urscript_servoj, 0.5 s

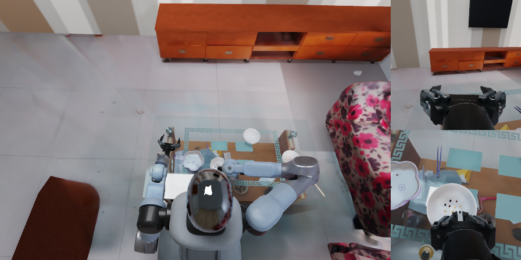R joints 18 40 -84 123 128 -10 62, 358 -136 25, 29 6 -96, 18 -98 0, 14. L joints 74 -80 -31 -116 -9 25 6, 537 205 147, 95 -16 -28, -16 -99 0, 103. Camera -97 42 1384, 48 1 -88, 3 -100 1
servoj([0.3092, 0.6918, -1.4687, 2.1456, 2.2284, -0.1815, 1.0803]) # right
rq_move(221) # right
servoj([1.2932, -1.3889, -0.5443, -2.0172, -0.1583, 0.4428, 0.1043]) # left
rq_move(0) # left

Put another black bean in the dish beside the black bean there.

servoj([0.3034, 0.6940, -1.4705, 2.1403, 2.2211, -0.1784, 1.0774]) # right
rq_move(252) # right
